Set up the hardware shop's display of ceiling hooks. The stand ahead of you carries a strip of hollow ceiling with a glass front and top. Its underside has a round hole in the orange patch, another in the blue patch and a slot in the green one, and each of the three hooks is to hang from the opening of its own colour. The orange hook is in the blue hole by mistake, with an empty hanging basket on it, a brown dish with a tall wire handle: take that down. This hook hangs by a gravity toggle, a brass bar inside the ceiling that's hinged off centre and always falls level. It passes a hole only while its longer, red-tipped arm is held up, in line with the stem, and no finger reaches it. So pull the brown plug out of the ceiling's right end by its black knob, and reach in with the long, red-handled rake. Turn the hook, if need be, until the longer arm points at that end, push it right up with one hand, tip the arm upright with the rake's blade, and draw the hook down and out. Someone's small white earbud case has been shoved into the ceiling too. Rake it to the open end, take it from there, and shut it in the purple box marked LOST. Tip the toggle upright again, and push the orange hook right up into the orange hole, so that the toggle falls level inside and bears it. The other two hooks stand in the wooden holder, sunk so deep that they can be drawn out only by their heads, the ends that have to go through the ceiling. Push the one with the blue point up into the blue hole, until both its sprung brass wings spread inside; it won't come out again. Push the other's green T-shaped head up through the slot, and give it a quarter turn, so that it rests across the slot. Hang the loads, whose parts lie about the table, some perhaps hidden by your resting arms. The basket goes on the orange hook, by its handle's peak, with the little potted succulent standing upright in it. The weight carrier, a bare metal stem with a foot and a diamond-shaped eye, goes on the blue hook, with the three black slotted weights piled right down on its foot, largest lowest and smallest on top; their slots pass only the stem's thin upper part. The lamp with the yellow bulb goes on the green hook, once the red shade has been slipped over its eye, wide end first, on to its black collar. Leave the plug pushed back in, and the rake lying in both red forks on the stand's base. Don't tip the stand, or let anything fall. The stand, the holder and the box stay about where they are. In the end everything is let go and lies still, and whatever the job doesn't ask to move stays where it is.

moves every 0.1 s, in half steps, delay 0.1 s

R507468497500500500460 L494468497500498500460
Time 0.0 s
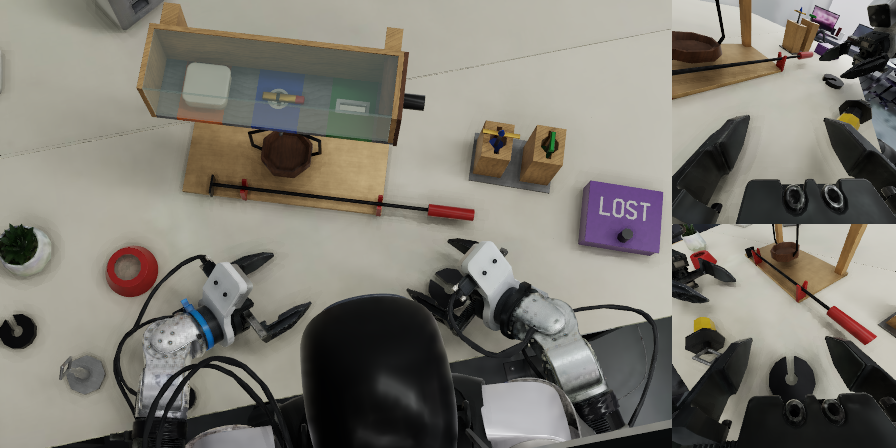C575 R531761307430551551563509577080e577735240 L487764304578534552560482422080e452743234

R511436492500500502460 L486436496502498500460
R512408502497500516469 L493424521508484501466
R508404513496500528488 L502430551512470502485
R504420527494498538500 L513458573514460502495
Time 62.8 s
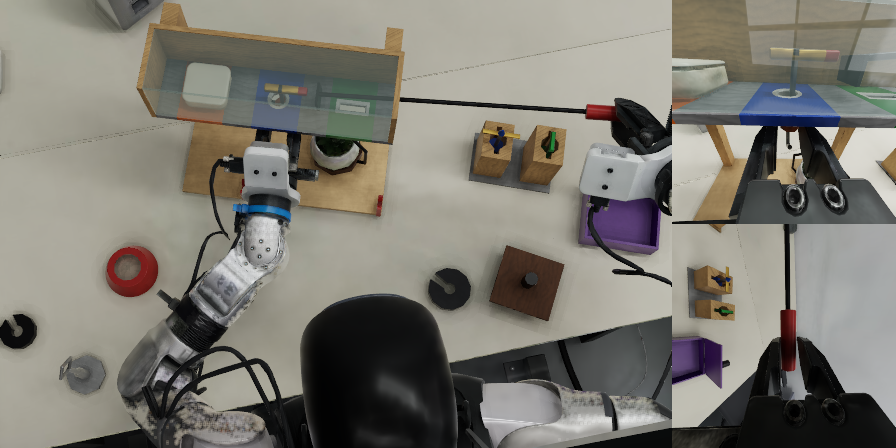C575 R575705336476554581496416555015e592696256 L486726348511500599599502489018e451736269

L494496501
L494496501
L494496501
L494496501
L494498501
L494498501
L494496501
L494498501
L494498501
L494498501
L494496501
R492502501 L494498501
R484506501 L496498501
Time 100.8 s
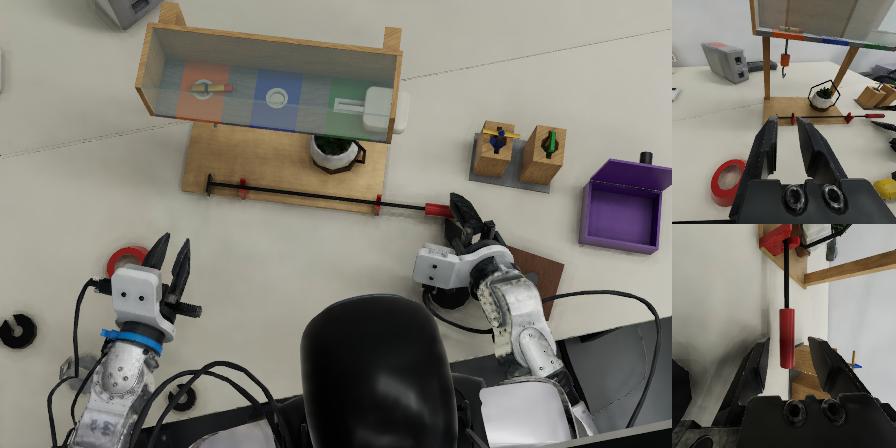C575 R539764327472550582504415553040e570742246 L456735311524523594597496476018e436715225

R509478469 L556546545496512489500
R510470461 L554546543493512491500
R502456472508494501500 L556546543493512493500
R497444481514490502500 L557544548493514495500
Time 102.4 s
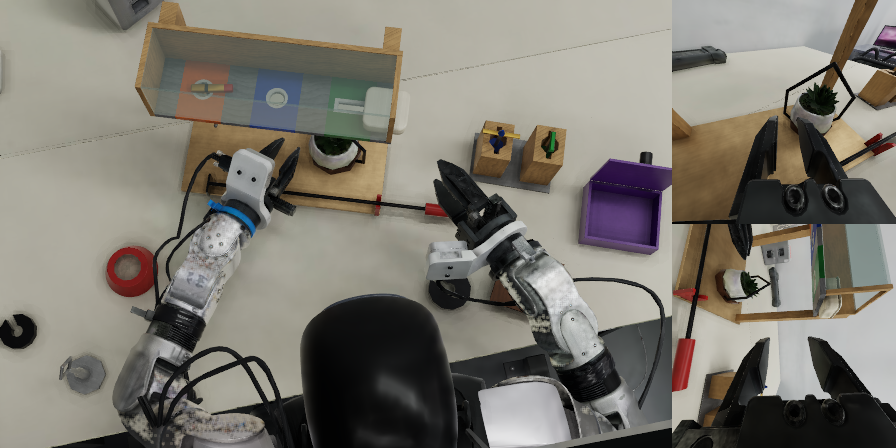C575 R531731328444517581497402519040e579737253 L487755347547527584588499452018e450738266

R487452518517486505500 L509484506506504503500
R489462517514490504500 L511480506506504501500
R496476512508494503500 L509480508506504501500
R496478510506494503500 L509480508506504501500
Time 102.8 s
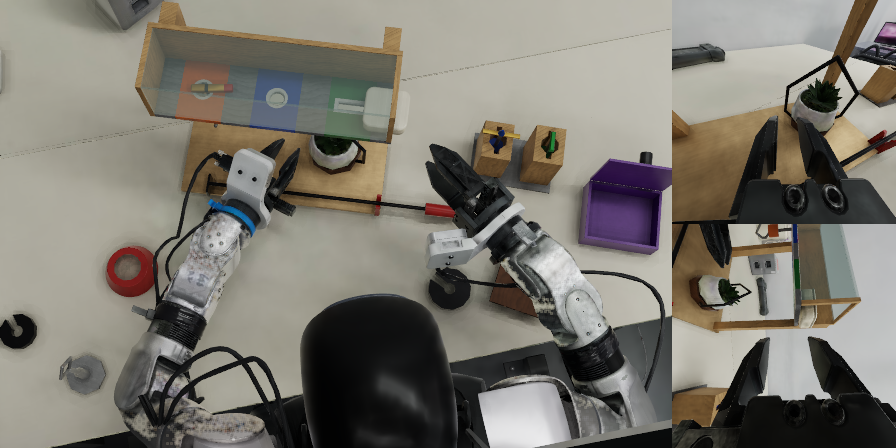C575 R528724331438509578497400509040e579736259 L487756347547528584587499451018e450738266

R497480508506494501500 L509480508506504501500
R496476510508496501500 L509480508508504501500
R498478510508496503500 L509478508508504501500
R498478510506496503500 L511478508508504501500
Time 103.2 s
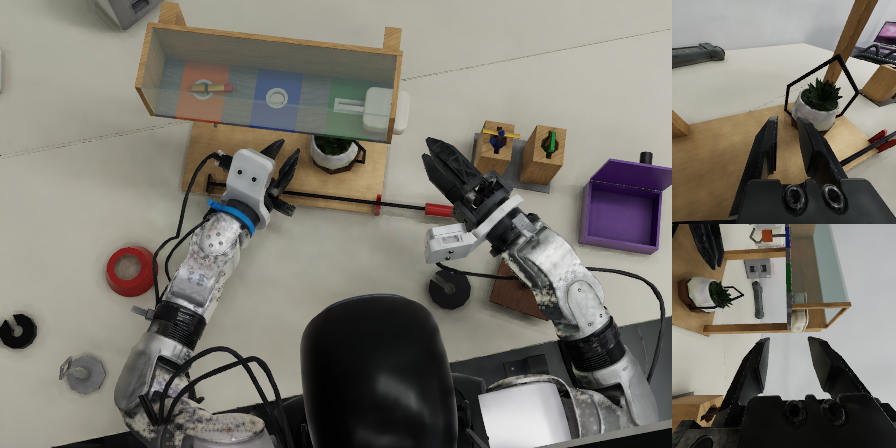C575 R527721332435506576497400506040e579735261 L487757347547528584587499451018e450738266

R499480508506496503500 L511478506506504501500
R499478508506496503500 L511480506506504501500
R501484506 L511478506506504501500
R503488507 L509478508506502501500
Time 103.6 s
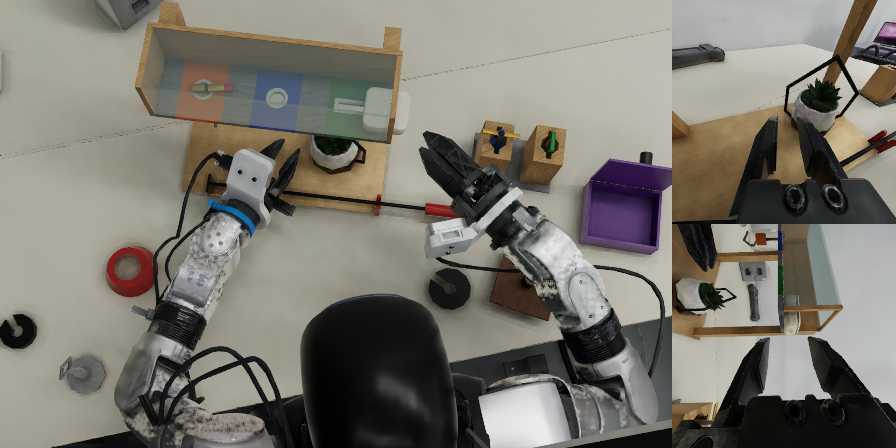C575 R526719333433503574498400503040e579735263 L487756347547528584587500451018e450738266

R505492505 L509480508506502501500
R505492505 L509478508506504501500
R504492503 L509478508506504501500
R504492503 L509478508506504501500
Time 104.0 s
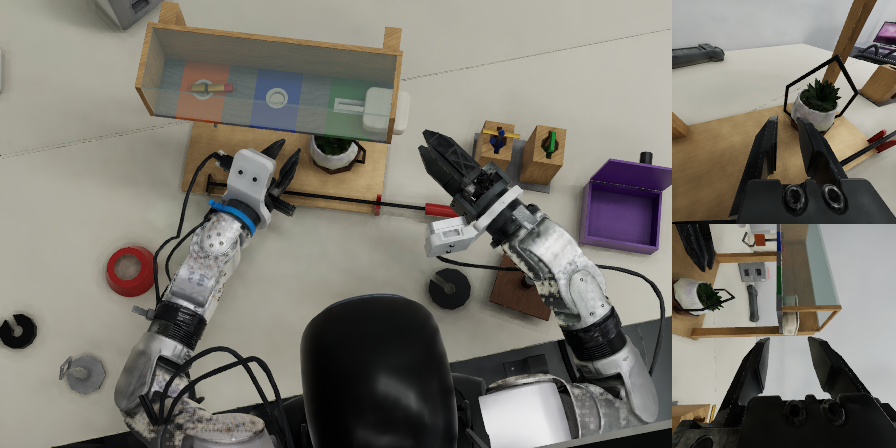C575 R526719333432503574498400503040e579735264 L487756347547528584587499451018e450738266

R506492503 L509478508506502501500
R506492503 L509478508508502501500
R504492503 L509478508508502501500
R504492503 L509478508508504501500
R504492503 L509480508506504501500
R504492503 L509480506506504501500
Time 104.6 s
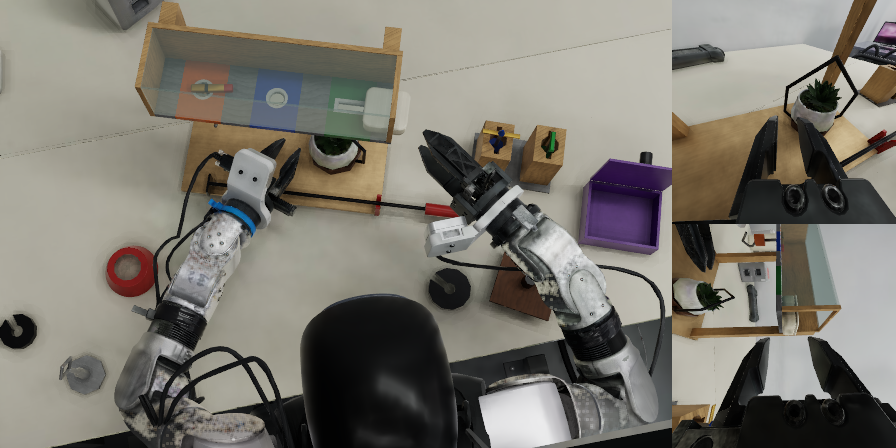C575 R526719333432503574498400502040e579735264 L487756347547528584587500451018e450738266

R504492503 L509480508506502501500
R504492503 L509480508506502501500
R504492503 L509480506506504501500
R504492503 L509480506506504501500
R504494503 L509478506506504501500
R502496502 L509478508506504501500
R502498502 L509480508506504501500
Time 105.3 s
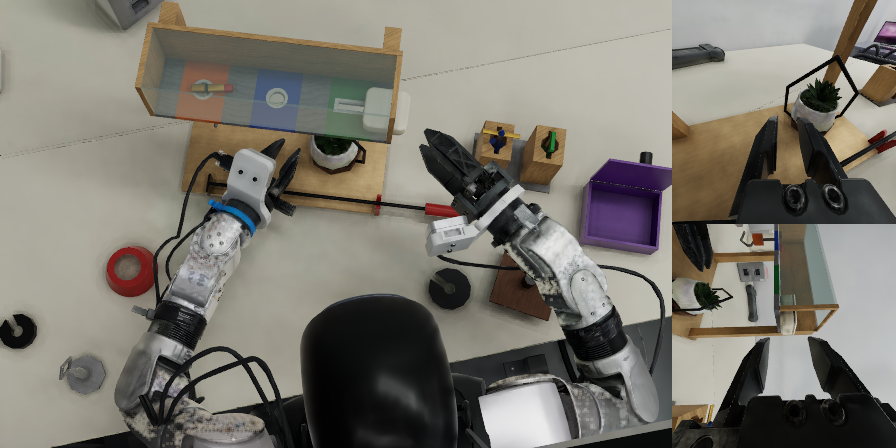C575 R526718333432502574499400502040e580735264 L487756347547528584587500451018e450738266

R502498502 L507480507506502501500
L507478507506502501500
L509478508508502501500
R502498502 L509478508506504501500
L509478508506504501500
L507480507506504501500
L507480507506502501500
L507478507508502501500
L507478507508502501500
L509478508508504501500
L509480508506504501500
L509480508506502501500
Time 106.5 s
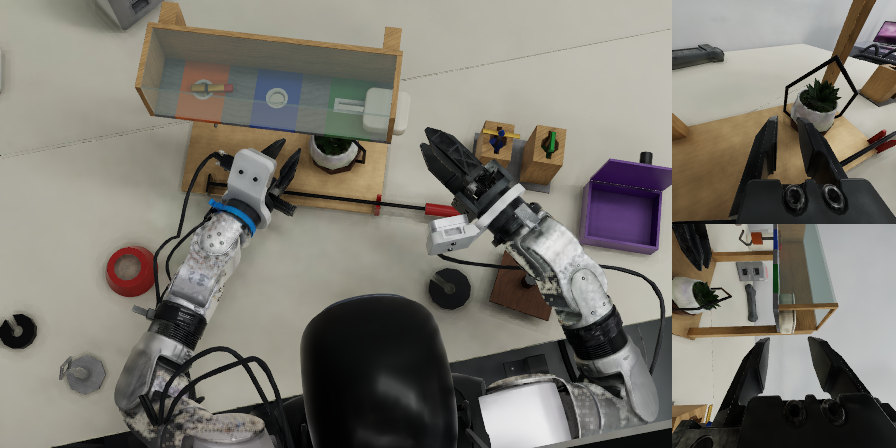C575 R526718333433502574499400502040e580735264 L487756347547528584587500451018e450738266

L507480507506502501500
L509480508506502501500
L509478506506504501500
L509478506506504501500
L509478506506504501500
L507478507506502501500
L507478507506502501500
L505484507506502501500
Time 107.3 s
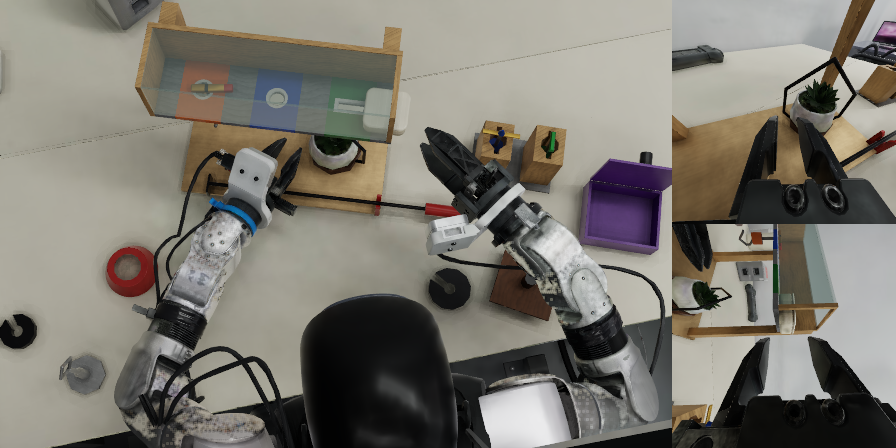C575 R526718333433502574499400502040e580735264 L487756347548528583587500450018e450738266

L505484507
L505484507
L505484505
L505486505
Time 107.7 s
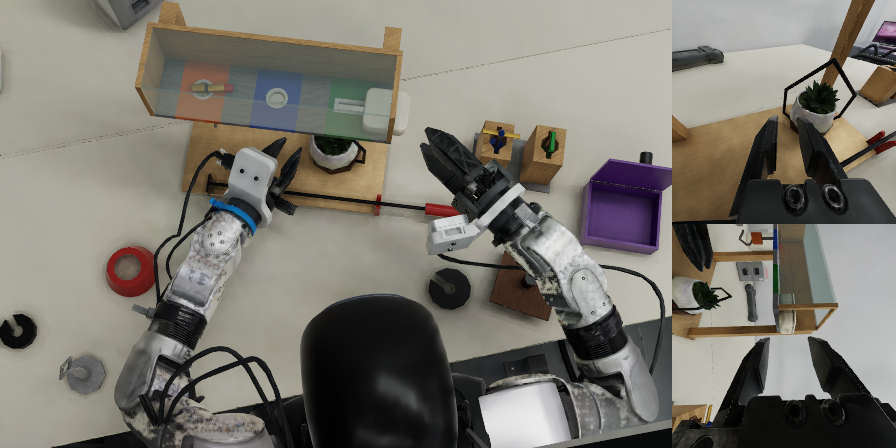C575 R526718333433502574499400502040e580735264 L487756347548527584587500450018e450738266

L505486505
L505486505
L505486505
L505486505
L505488505
L505488505
L505488505
L504490503
L504490503
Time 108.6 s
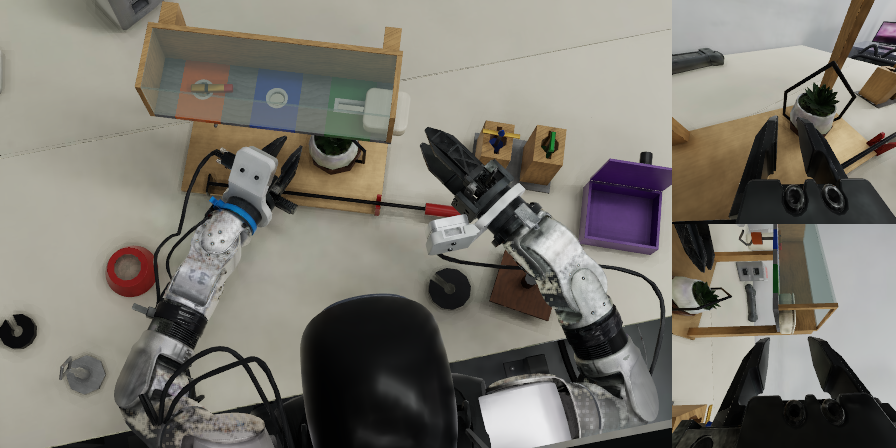C575 R526718333433502574499400502040e580735264 L488755348548527584587501450018e450738267

L504492503
L504494503
L502494502
L502494502
L502494502
L502494502
L502494502
L502496502
L502496502
R492500509 L508498513
R483500520 L514500527
R485504518 L513502520
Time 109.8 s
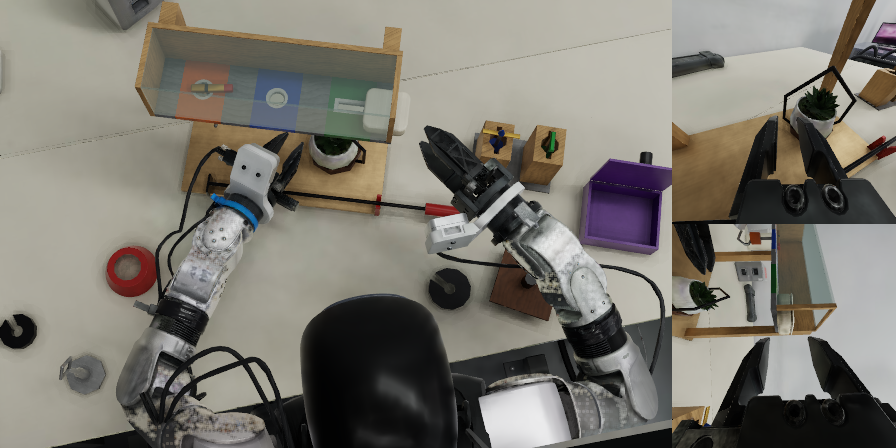C575 R525717334432501574500400501040e579735265 L488754349548526584587501450018e451738268

R487510516 L509508518500502500500
R487510516 L509508518
R483506518 L513506520500504500500
R490508513 L508504513
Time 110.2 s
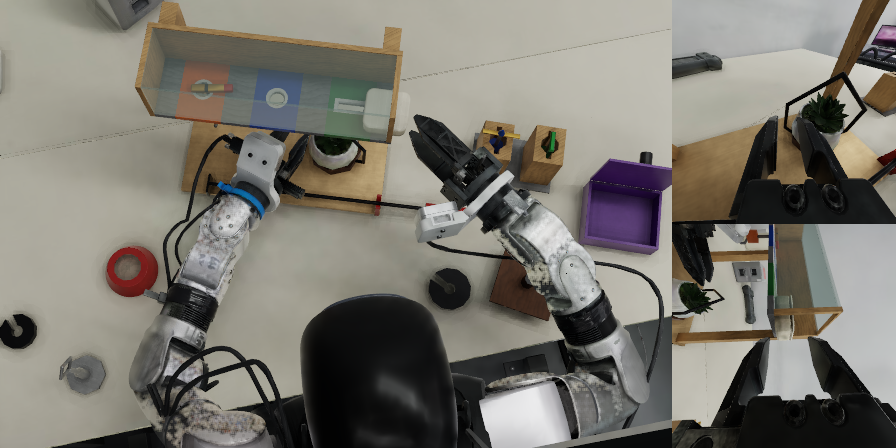C575 R523717337432501573500400501040e578735269 L490755353548525584587501450018e454737271

R492508509 L507504509
R491506509 L508502511
R488504512 L512502514
R488504514 L512502514
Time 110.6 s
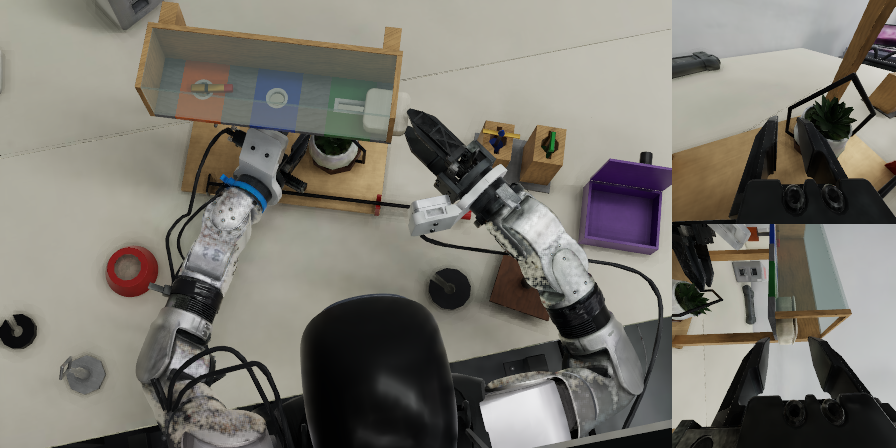C575 R521717339432502574500400502040e576735271 L491755355549525584586501449018e456737273

R490506513 L510504512
R493506507 L509502508
R496504501 L508500503
L506498499
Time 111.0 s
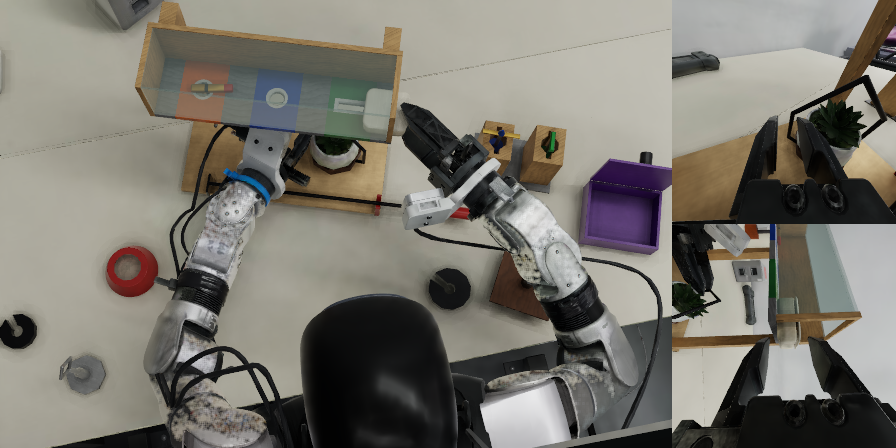C575 R520718340432502574499400502040e575736273 L492756357548526584586501450018e458737275

L506498499
L506498499
L506498499
L506498499
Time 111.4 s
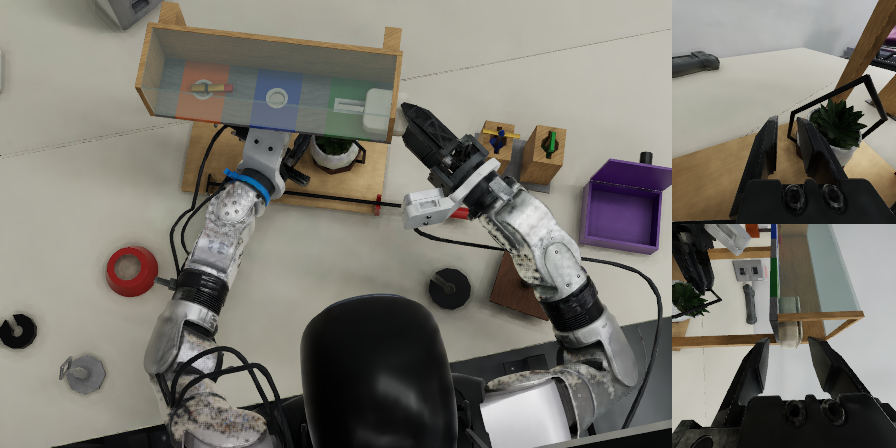C575 R520718340433502574499400503040e575736273 L492756357548526584586501450018e458737275

L506498499
L506498501
L506496501
L504498501
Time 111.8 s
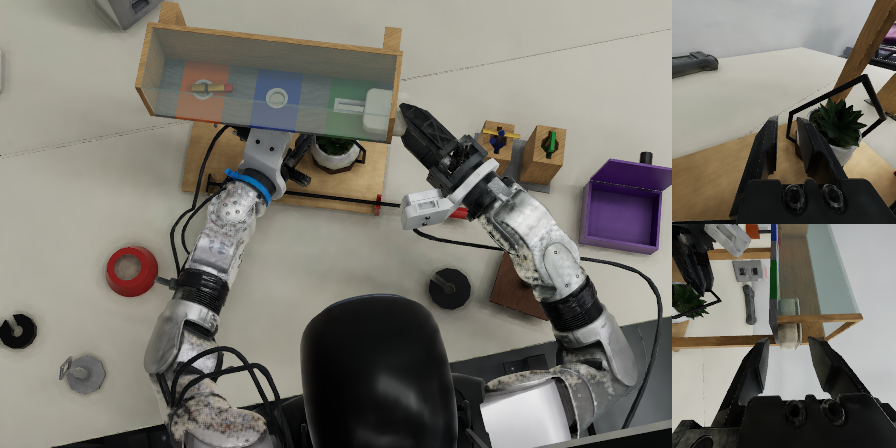C575 R519718340432502574499400502040e575736273 L492756357549526583586501449018e458737275

hold
hold
R500500500500500500460 L502498500500502500482
R500500500500500500460 L502498500500502500482
R500500500500500500473 L500500500500500500494
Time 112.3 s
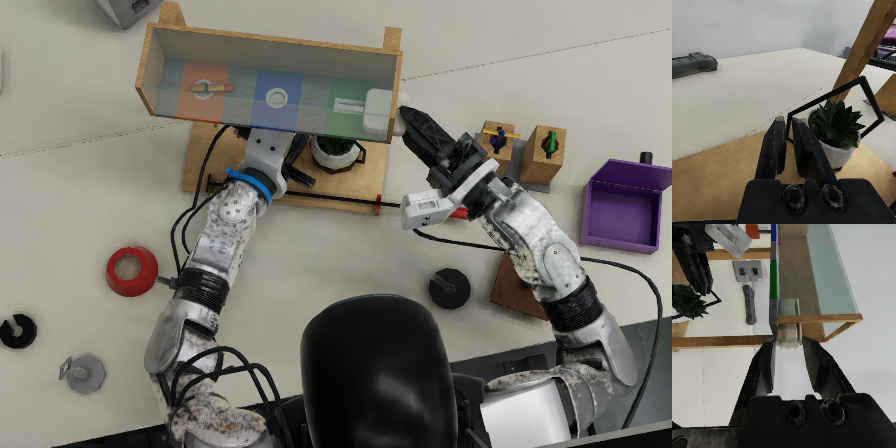C575 R519718340432502574499400502023e575736273 L493756357549525583586501449005e458737276

R502502500500500498479
R502502500500500500479
R502502500500500500479
hold
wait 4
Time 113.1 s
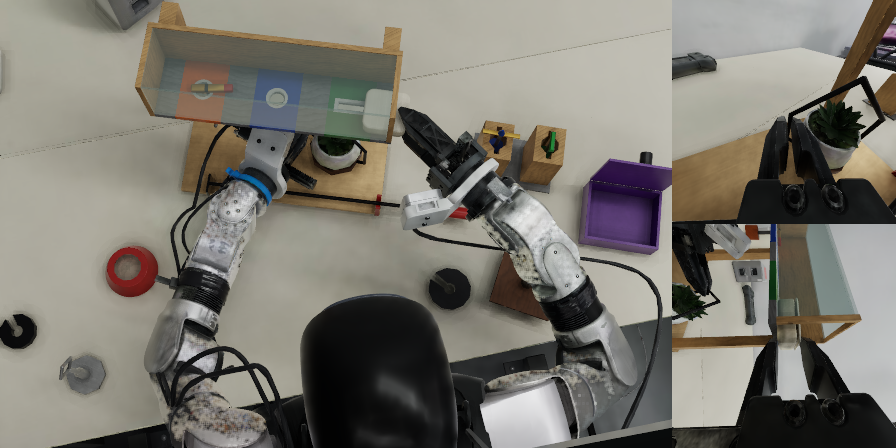C575 R519718340432502574499400502021e575736273 L493756357550525583586501448004e458737276

hold
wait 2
R525502498 L495482495502498498497
R547500495 L487466492505494497497
R562500492 L467460480512484490497
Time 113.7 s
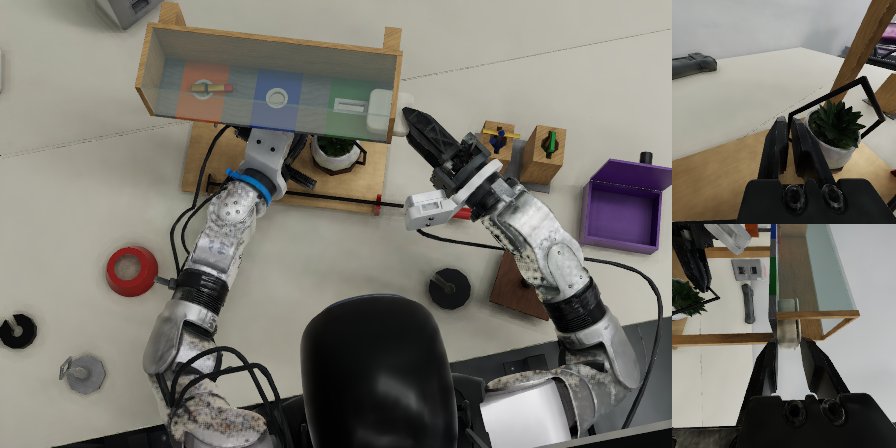C575 R522718340433501574499400501021e576735272 L492755356549526583586502449004e457737274

R564498492 L454460472517476482497
R569506489497500493490 L439460466519470481497
R571506485498502489490 L432452467521468481497
R551498486501500492490 L449458478519476485497
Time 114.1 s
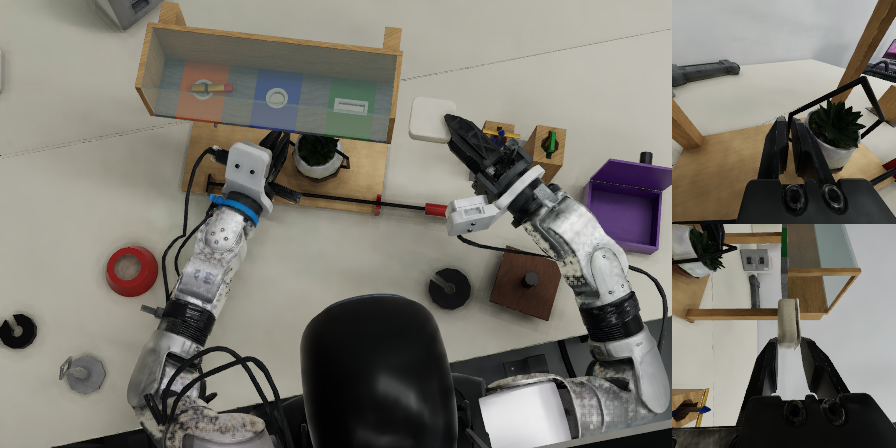C575 R534721339434507575494400504021e582731266 L484752351538517591592499461004e453740266

R551502484502502488490 L458464485512482490497
R558510481501502484490 L458470487505484493497
R570520479498504475490 L450476482501482492497
R547506487500502486490 L465484488501488494497
